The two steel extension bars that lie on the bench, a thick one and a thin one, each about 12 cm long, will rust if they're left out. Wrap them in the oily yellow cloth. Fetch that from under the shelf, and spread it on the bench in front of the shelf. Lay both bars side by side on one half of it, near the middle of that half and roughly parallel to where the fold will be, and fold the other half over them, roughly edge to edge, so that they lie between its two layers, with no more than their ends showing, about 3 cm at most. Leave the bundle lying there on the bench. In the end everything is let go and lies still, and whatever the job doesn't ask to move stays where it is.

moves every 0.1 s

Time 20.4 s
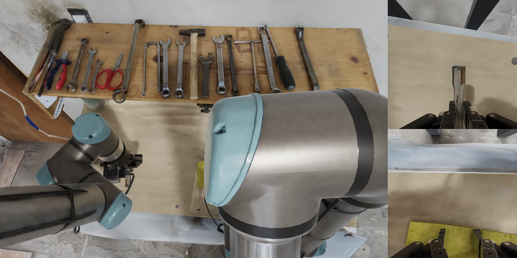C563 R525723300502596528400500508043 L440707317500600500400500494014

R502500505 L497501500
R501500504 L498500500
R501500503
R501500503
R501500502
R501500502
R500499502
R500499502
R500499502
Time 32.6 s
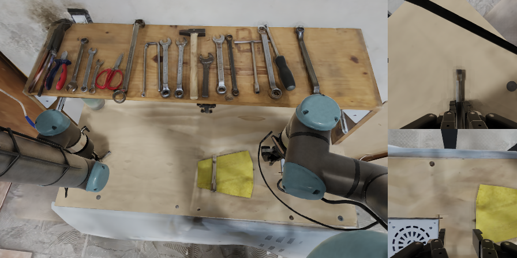C563 R561690313500600501400500508042 L404724331500600500435500576010

L500499500500500500486
L500499500500500500492
L500499500500500500492
L500499500500500500492
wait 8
L500486500
L500471500
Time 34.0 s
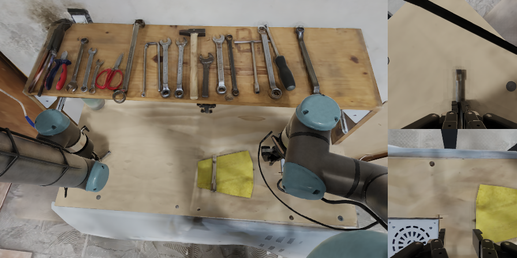C563 R561690313500600501400500508042 L404723331500600500435500576007

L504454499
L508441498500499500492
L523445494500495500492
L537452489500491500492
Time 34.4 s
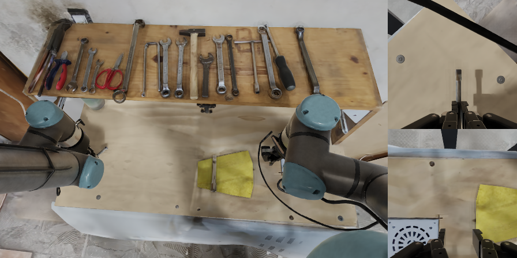C563 R561690313500600501400500508042 L407711330500600500434500575005

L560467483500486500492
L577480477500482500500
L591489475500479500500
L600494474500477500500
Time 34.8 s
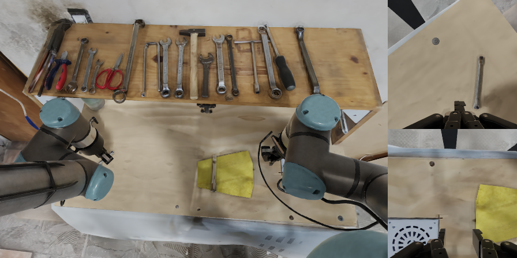C563 R561690313500600501400500508042 L423705326500600500424500566000

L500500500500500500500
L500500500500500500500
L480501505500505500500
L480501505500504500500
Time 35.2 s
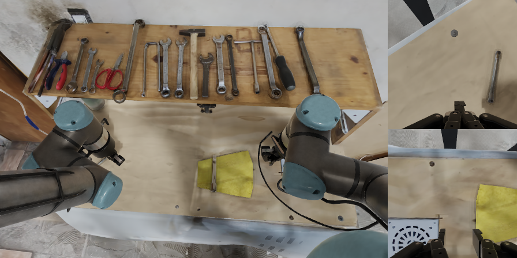C563 R561690313500600501400500508042 L429704324500600500422500563000

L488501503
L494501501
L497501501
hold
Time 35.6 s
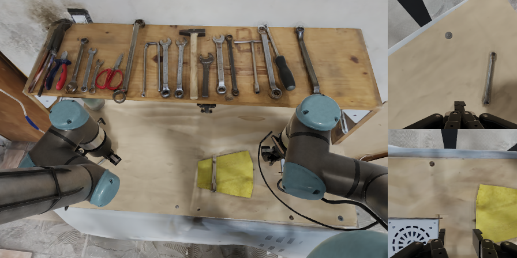C563 R561690313500600501400500508042 L427704325500600500423500564000

hold
hold
hold
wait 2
L487503503500503500538
